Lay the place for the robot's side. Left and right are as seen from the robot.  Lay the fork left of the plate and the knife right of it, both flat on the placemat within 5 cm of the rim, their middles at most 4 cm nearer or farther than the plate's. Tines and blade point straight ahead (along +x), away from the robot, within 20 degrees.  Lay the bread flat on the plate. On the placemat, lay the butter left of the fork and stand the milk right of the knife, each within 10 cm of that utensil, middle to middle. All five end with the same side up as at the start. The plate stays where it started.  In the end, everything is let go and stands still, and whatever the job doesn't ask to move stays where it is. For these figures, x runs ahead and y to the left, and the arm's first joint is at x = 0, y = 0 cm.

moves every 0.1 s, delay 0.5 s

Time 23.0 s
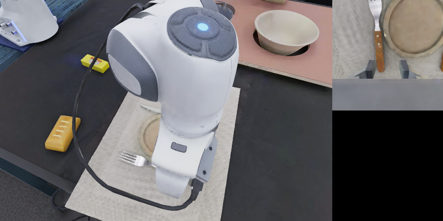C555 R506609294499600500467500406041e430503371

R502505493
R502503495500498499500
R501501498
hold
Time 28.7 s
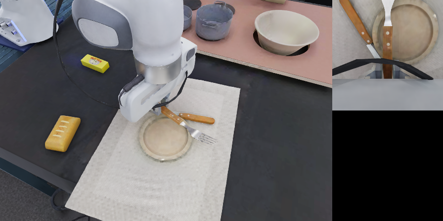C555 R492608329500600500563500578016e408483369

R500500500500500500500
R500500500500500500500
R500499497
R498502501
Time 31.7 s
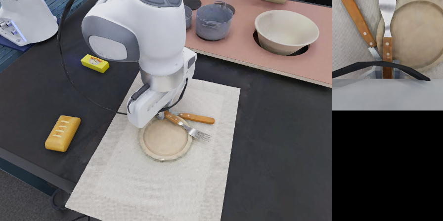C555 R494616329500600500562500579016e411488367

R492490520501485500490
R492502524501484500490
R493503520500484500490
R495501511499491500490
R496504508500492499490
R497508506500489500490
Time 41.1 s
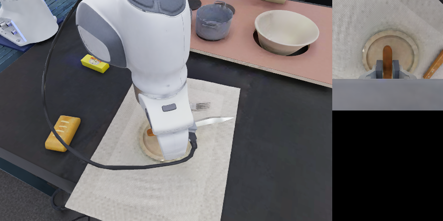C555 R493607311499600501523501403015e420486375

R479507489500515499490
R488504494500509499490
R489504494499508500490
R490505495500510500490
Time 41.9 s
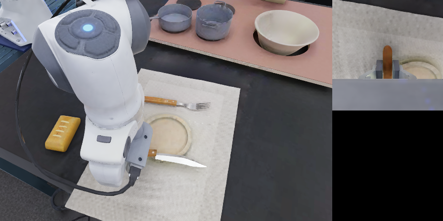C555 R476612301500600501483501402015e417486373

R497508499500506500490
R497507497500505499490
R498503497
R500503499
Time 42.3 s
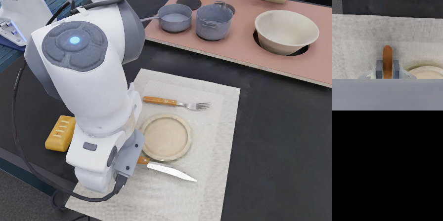C555 R472614299499600501472501404015e417487372

R500505499
R500506500
R500504499499501500514
R500500499499501500513
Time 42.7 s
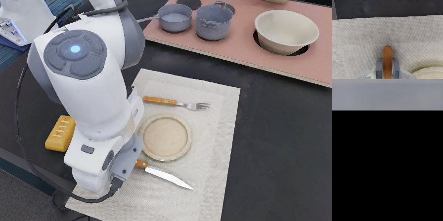C555 R472617299500600501465501406015e417488371

R500499500500500500510
hold
hold
hold
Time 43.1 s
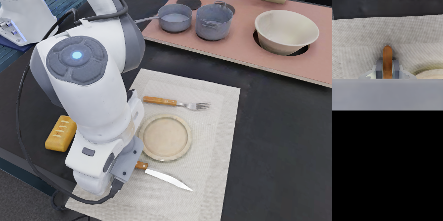C555 R472619299500600501465501406016e418489370

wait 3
R498489501500505500500
R495478502500509500500
R483470508500513501540
R474472514500517501540
R468476516499519500533
R469476515499519500514
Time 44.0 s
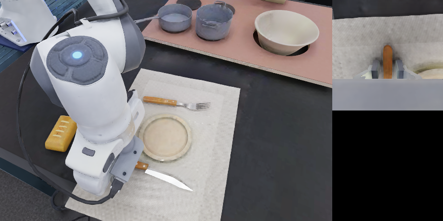C555 R472618299500600501463501407027e417488371

R474484514500519500505
R479492512500519500500
R482501510499518500500
R481504509499518500500
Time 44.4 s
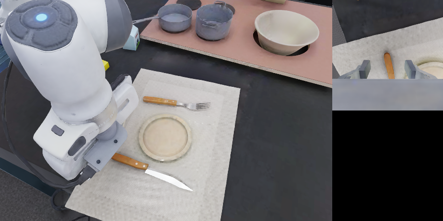C555 R464607302500600501444501417065e413479377

R481505509499519500500
R481505508500519500500
R482506509500519501500
R482507509499519500500
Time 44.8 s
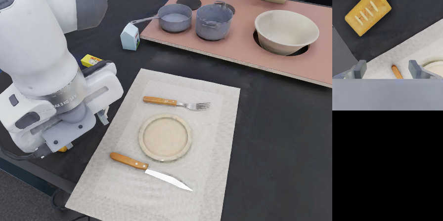C555 R453601307500600501422501437075e408471384

R483507509499518500500
R484507508499516500500
R490504504500510500500
R493503504499509500500
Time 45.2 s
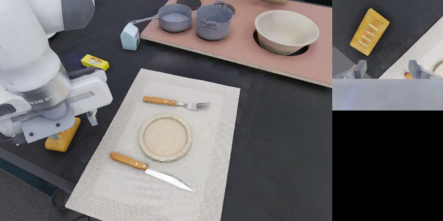C555 R445603310500600501407501462075e407469386

R493503504500511500500
R492503504499510501500
R494502503500508500500
R495502503499509500500
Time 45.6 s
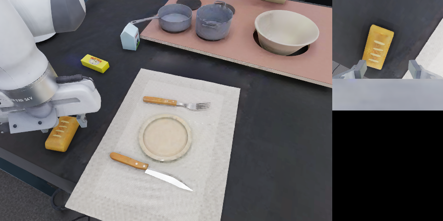C555 R438606314500600501401500486075e406468387

R494502502500510500500
R494502502499510500500
R496502502500509500500
R498501502500504500500
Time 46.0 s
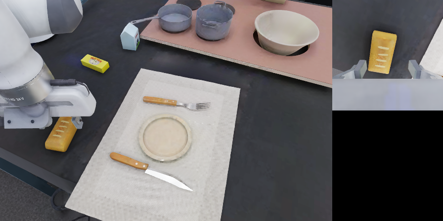C555 R435607315500600501400500501075e406468387

hold
hold
hold
R500508499
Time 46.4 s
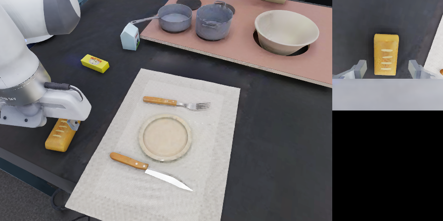C555 R432608316500600501401500515075e406467387

R500515499
R501519499499500501500
R501515498
R501509499
R501508499
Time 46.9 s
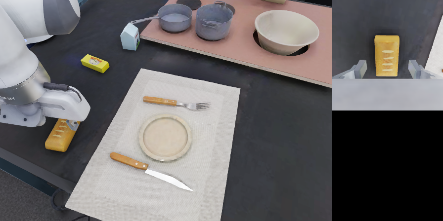C555 R432609317500600501402500517075e406468387

R501509499
R501507498
R500506498
R500506499
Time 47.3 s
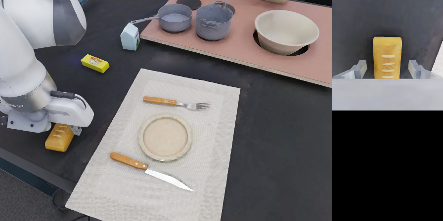C555 R432615317499600500402499517075e409471384

R500507499
R501505499499500500460
R501502499500500499460
R501501499500500499469
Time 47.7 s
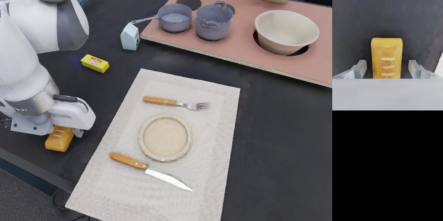C555 R432617317499600500402499517075e410473383

R500501500500500500482
R500501500500500500482
R500501500500500500482
hold
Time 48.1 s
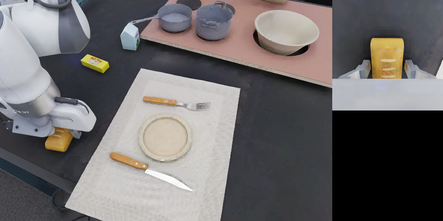C555 R432619317500600500402500517054e411474382

hold
R503488500500499500490
R506475500500498500490
R523462499500496500490
R537460499500495500490
R538476499500495501490
R529490498500495501490
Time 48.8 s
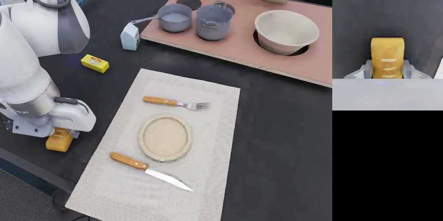C555 R432619316500600500401500517048e410473382

R522499497500495501490
R527499497500494500490
R530499498501494500490
R528501497500495500490
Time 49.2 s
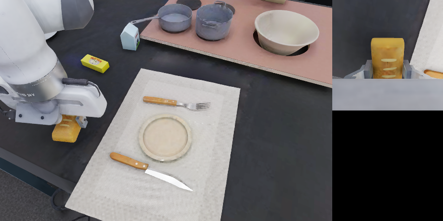C555 R443605316501600500401501511048e409468389

R526502497500495500490
R528502498500494500490
R528502498500494501490
R528502496500495501490
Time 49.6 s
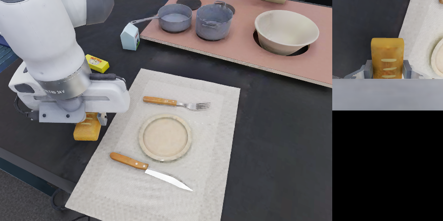C555 R455604316500600500400500502048e413470389

R528503497500495500490
R528502497500494500490
R527501498500494500490
R528501498500495500490
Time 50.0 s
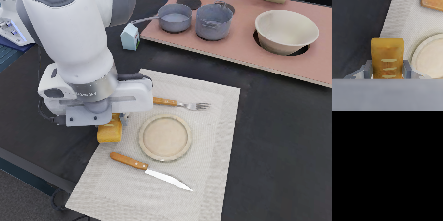C555 R466605315500600500400500494048e418474388

R529502497500495500490
R528503497500494501490
R516501497500497501490
R513501498500497500490
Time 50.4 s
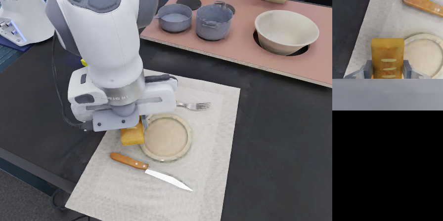C555 R478607314500600500401500486048e423478386

R513502498500496500490
R518504498500497500490
R510503499
R503503498500499500490
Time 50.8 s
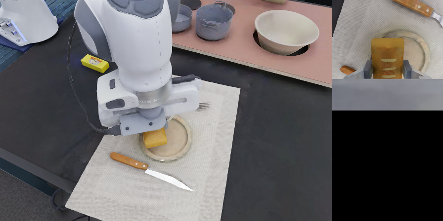C555 R489609314500600500402500478048e427484385

R501504499
R503506499500498500490
R504506499
R503502499
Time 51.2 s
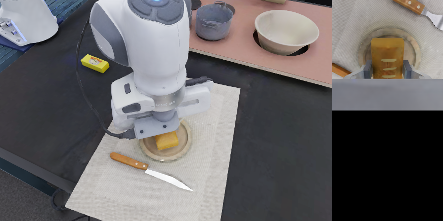C555 R495611314500600500403500474048e430487384

R501502499
R501504499
R501505499
R501502499500499500516
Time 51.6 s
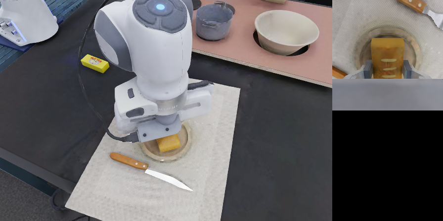C555 R496614314500600500404500473048e431489383

R501500499500499500516
R501500499500500500511
R501498499
R501498499
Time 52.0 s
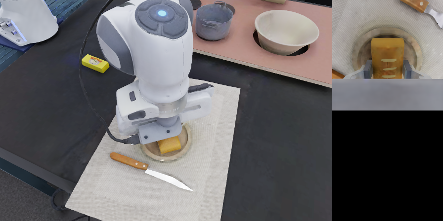C555 R496616314499600500404500472048e432490383

R501498500
hold
hold
hold
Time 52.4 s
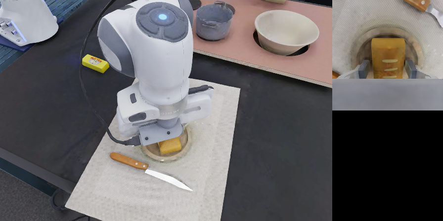C555 R496616314499600500404499472063e432491382

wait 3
R499487500
R499474500
R490462511500497500500
R480461523500494500500
R472466533500493500500
R470468534499493500500
R472473532499493500500
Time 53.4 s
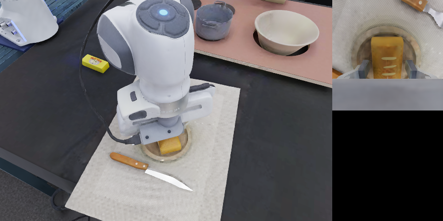C555 R496613313500600500404500472063e430489384

R474476531500493499500
R478489526500493499500
R480500521500493500500
R483509520499493500500
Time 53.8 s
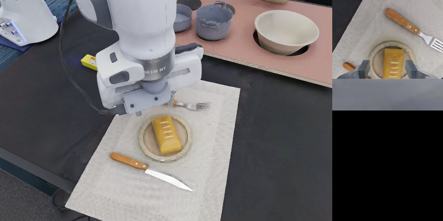C555 R488597323499600501407500464063e421474391

R484508520499493499500
R483507520500493499500
R483508520500493500500
R485510519500493499500
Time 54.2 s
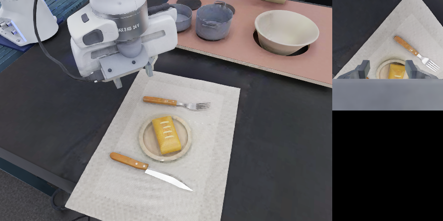C555 R478589335500600501411500454063e410463400

R484510519499493499500
R483510519500493499500
R483509519500493500500
R484509519500494500500
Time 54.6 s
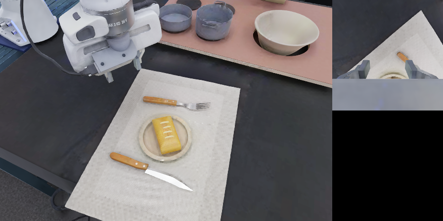C555 R471592343499600500417500445063e406461403

R484509519499494499500
R484509519500493499500
R483510520500493499500
R484509519500493499500
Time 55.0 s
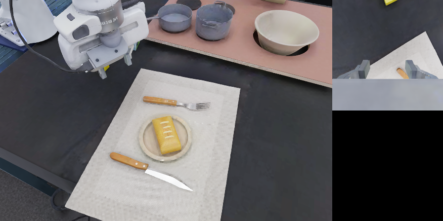C555 R464597352499600500423500436063e403459405

R484509519500493499500
R484509519500494500500
R484509518500494500500
R484510518499493499500
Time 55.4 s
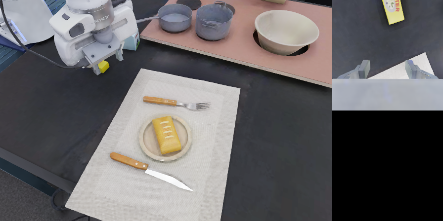C555 R457601360499600500430500429063e401458407

R485509517499493499500
R490505511500496499500
R493503508500497500500
R494503507500497500500
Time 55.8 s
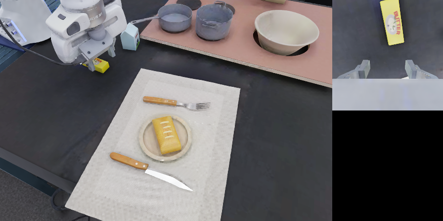C555 R450605368499600501438500422063e400457408

R492505510500497500500
R494504508500497499500
R497502503
R497502502500499500500
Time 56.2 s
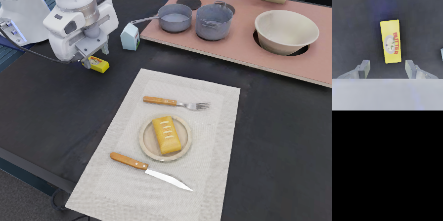C555 R444608374500600500444500417063e400457409

R496503503499498500500
R495504505499497500500
R496504505500497499500
R497503503
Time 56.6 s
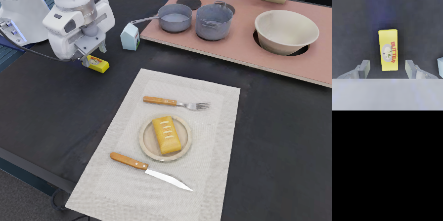C555 R442610378500600501448500414063e400457409

R498501501
R499501500
hold
hold
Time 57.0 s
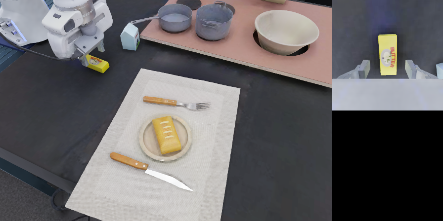C555 R440610380500600500451500413063e400457409

hold
R500507499499499500500
R500512499
R500513499
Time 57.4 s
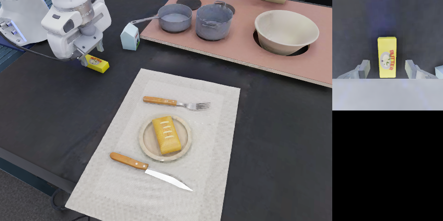C555 R439611380500600501452500412063e401458408

R501509499
R501507499
R501508499
R501506499
R501505499
R500505500
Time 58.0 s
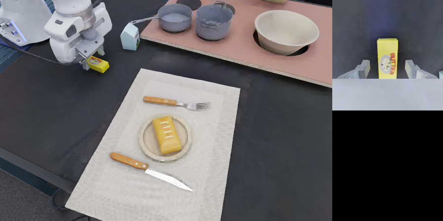C555 R439615380500600500453500412063e406460405

R500505499500500500460
R501503499500500500460
R501500499500500500466
R500500500500500500481
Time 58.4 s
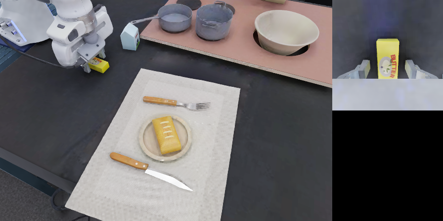C555 R439617380500600500453500412063e409462403

R500500500500500500481
R500500500500500500481
R503487499
R505475498
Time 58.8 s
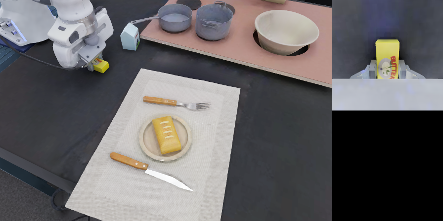C555 R439619380500600500453500412034e410463402

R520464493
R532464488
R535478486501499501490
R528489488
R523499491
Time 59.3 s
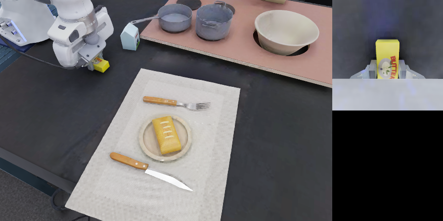C555 R440616380500600500453500412034e408462404

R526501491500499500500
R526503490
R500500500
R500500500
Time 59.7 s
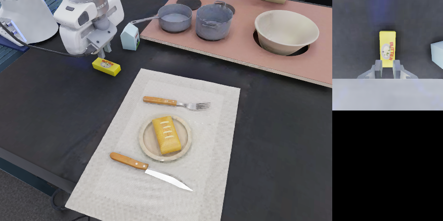C555 R452604375500600500454500411016e399456411

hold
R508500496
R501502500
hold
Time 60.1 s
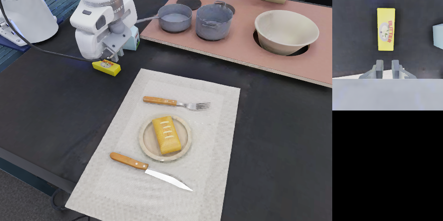C555 R461604371500600500455500411015e404458409

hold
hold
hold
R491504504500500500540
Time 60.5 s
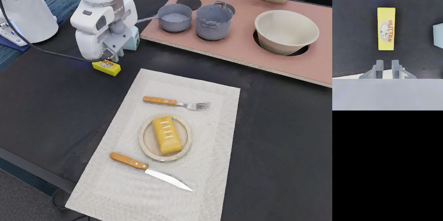C555 R461604371500600500455500411015e404459409

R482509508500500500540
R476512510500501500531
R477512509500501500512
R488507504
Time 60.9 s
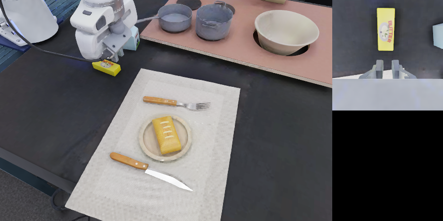C555 R461604371500600500455500411015e404458409

R492510503
R493513502500501500500
R491516503
R496513501
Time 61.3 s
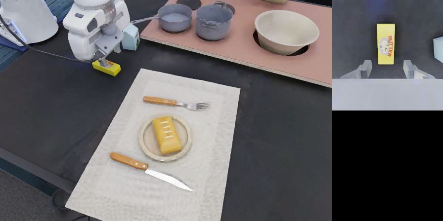C555 R454608375499600500454500411058e404459408

R500510500
R501509499
R501509499
R501506499
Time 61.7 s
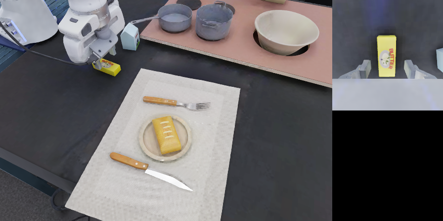C555 R449612377499600500453500412059e406460407

R501506499
R501507499
R501508499
R501505499500500499460
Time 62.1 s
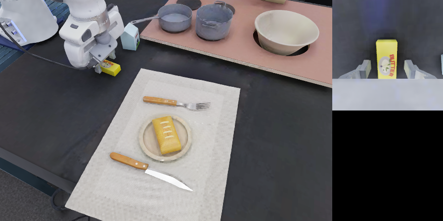C555 R449616377499600500453500412059e410462404

R501501499500500499460
R500500500500500500469
R500501500500500500481
R500501500500500500481
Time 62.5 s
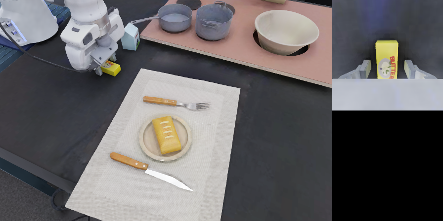C555 R448618377499600500453500412059e412463403

R500501500500500500481
hold
R503488499
R506475498
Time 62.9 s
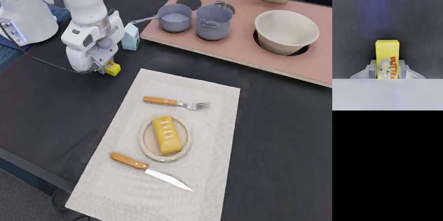C555 R449619377500600500453500412034e413464402

R521463492
R533462487500499501490
R536478485
R528491487500499501490
R523501490
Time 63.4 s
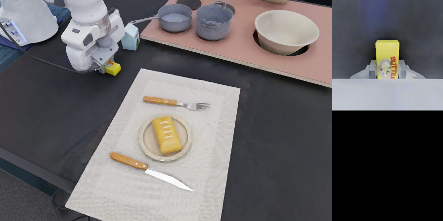C555 R450616376500600500453500412034e411463403

R525502490500498500490
R528502489
R527504489
R526505490
